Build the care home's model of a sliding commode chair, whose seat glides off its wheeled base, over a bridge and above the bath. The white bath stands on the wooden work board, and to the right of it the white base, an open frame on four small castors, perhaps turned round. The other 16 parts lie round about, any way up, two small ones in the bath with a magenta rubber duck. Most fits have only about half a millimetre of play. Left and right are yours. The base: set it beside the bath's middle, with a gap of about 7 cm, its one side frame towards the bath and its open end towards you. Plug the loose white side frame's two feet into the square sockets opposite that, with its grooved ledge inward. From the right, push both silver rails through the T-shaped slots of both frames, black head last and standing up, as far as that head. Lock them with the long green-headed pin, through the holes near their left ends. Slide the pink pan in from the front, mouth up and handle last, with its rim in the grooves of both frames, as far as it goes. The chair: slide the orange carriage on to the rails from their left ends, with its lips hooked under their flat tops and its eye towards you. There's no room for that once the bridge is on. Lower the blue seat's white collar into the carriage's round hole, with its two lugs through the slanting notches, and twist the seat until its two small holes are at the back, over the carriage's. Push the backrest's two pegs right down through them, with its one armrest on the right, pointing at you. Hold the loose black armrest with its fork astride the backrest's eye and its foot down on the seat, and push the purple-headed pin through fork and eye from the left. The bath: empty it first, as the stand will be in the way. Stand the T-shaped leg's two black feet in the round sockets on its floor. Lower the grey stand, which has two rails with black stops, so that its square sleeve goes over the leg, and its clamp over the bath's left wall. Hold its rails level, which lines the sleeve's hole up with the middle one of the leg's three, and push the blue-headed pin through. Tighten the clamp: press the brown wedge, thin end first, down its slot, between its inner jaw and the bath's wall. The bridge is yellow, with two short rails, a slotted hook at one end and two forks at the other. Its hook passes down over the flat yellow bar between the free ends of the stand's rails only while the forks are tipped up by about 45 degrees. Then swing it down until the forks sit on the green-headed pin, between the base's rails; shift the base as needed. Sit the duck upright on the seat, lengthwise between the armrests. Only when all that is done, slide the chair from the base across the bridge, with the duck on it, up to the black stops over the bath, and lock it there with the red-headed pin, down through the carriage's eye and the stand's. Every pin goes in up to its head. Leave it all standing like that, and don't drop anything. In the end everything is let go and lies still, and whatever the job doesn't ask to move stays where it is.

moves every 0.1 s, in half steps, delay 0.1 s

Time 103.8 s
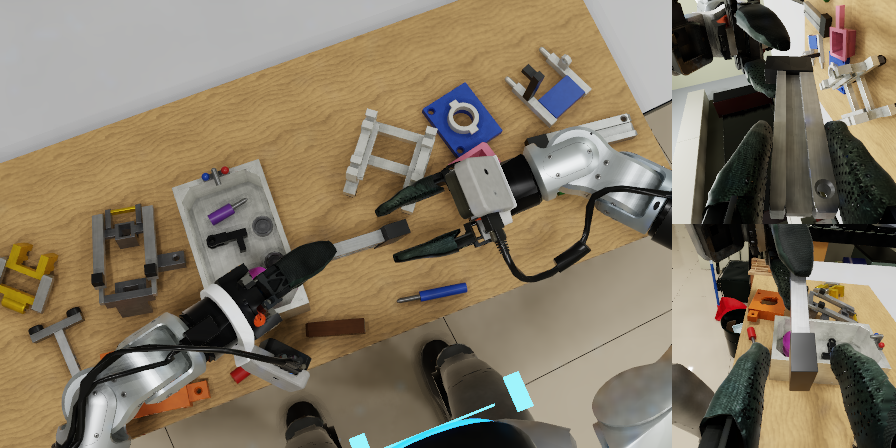C575 R506695300409523466463490592037e586677289 L493692298576525560469595500029e442688230

hold
R498502499503500499464
R500502500502500501464
R500502500500500500479
R500502500500500500488
R500502500500500500488
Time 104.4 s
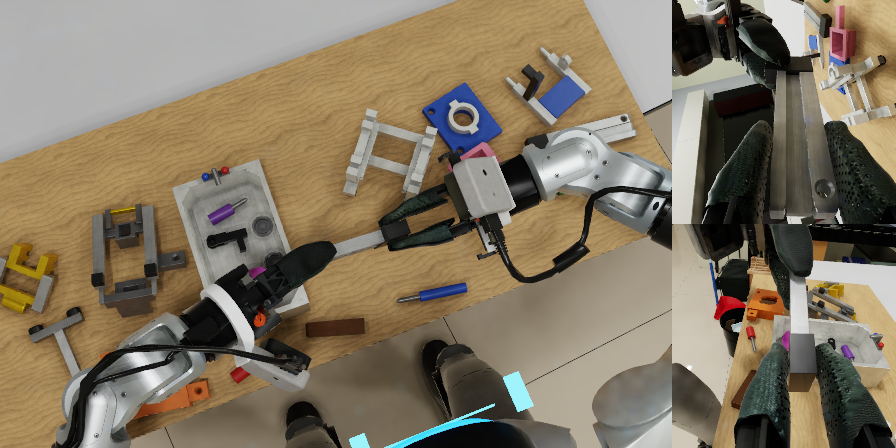C575 R505695300409523466463490592014e586677289 L493692298576525560469595500029e442688230

R500502500500500500488
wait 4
L500500500500500500515
L500500500502500501515
L500500500500500500512
hold
hold
hold
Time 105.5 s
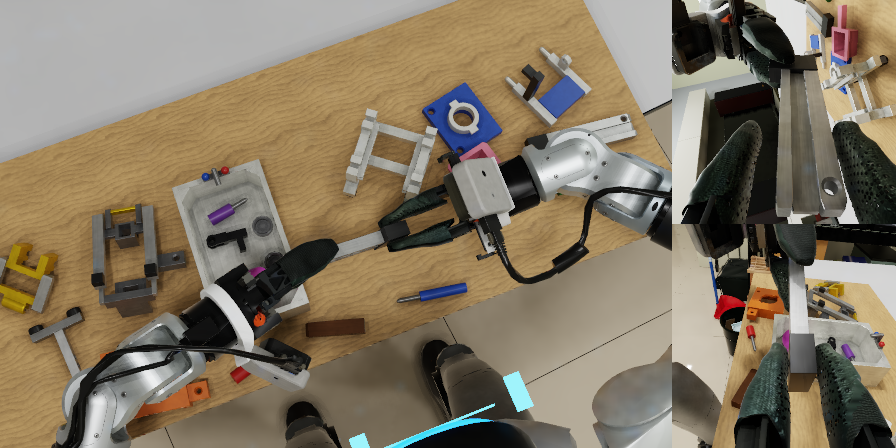C575 R505695300409523466463490592014e586677289 L493692298577524560470595500042e442688230

hold
hold
hold
L488496491
L478492481
L467486474
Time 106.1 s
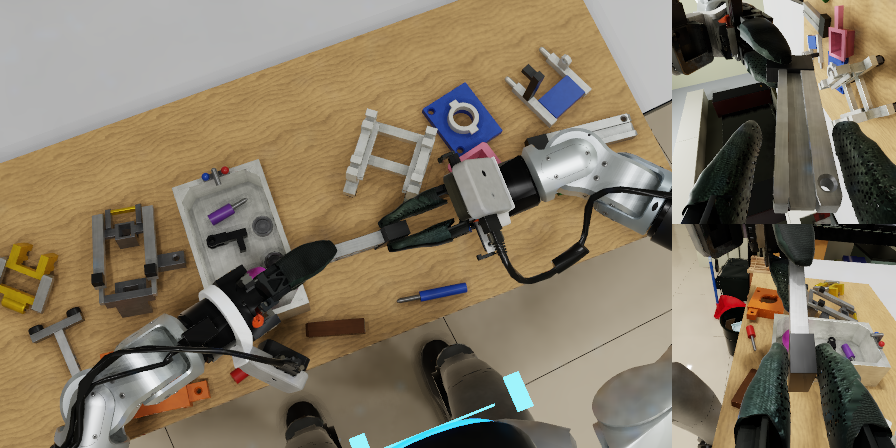C575 R505695300409523466463490592014e586677289 L492692297576525560469595499042e441688229

L466484472
R511500511504514501490 L472478478503500493500
R524502522507526503490 L476472484503500486500
R543502534508532501490 L486462497504498474500
R551500539507530503490 L493460506503496465500
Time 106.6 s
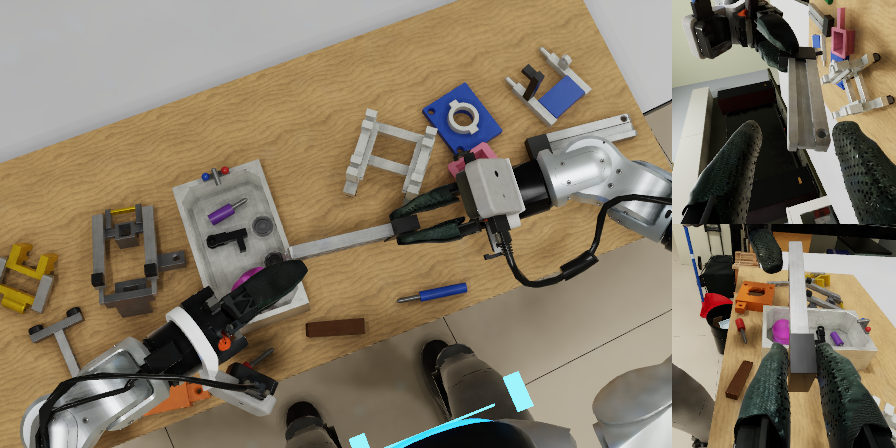C575 R509697303406525476473489596014e589675287 L486689292578521560474597500042e441684223

R539496532506520502490 L497470507503496471500
R542500531504518501490 L497476507502494473500
R552506537501522498490 L495476509499494474500
R566514545498526495490 L496472509499494470500
R568516546497524492490 L496470509500494468500
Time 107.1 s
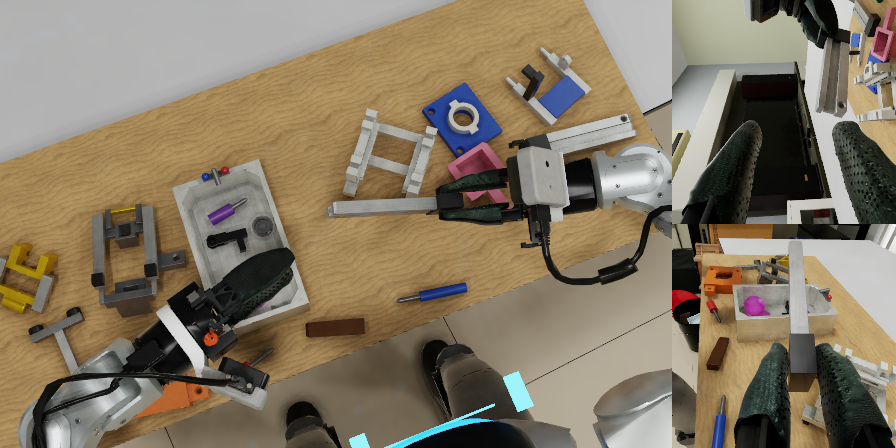C575 R520699311404526494491488599014e594670281 L485682294578503563495600501042e441686223

R569518544495524492490 L494474510498494467500
R568522539494524489490 L495476509499494470500
R569526538492524486490 L495476509498494467500
R571530538489526483490 L494476510497492464500
R557526529491522486490 L497476507497494469500
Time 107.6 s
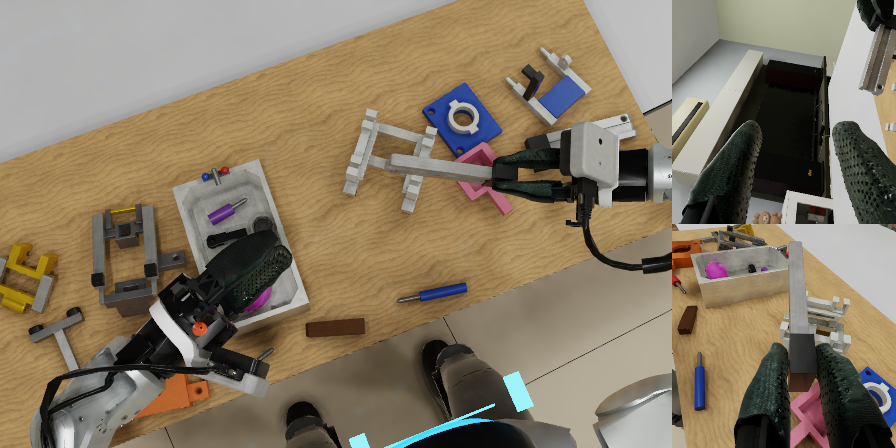C575 R535704319407534511509493599014e596666278 L483677296573486567519598500042e442688222

R554532526488524482490 L495478509495494468500
R557540524483526476490 L491476512493492463500
R551548522485524477490 L488476515491490456500
R540552520488520482490 L488478515491488456500
R525538512494512489490 L487482516489488457500
